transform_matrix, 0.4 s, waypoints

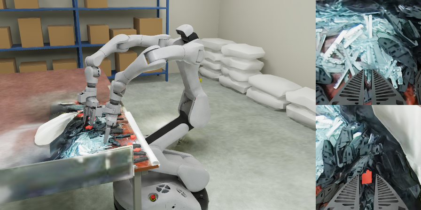R 460 -132 63, 16 11 -98, 57 -82 0, 42. L 393 91 33, 26 -4 -96, -19 -98 -1, 17. Base. Camera 643 1671 828, -33 -88 -34, -94 35 0
right matrix: 0.806 0.568 0.165 0.460 0.558 -0.823 0.109 -0.132 0.197 0.004 -0.980 0.063; gripper: 0.042
left matrix: 0.946 -0.194 0.259 0.393 -0.189 -0.981 -0.042 0.091 0.262 -0.009 -0.965 0.033; gripper: 0.017
base: 0.000 0.000 0.000

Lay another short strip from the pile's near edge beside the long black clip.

right matrix: 0.806 0.569 0.165 0.460 0.558 -0.823 0.110 -0.131 0.198 0.003 -0.980 0.048; gripper: 0.043
left matrix: 0.948 -0.194 0.251 0.392 -0.189 -0.981 -0.044 0.091 0.255 -0.006 -0.967 0.019; gripper: 0.019
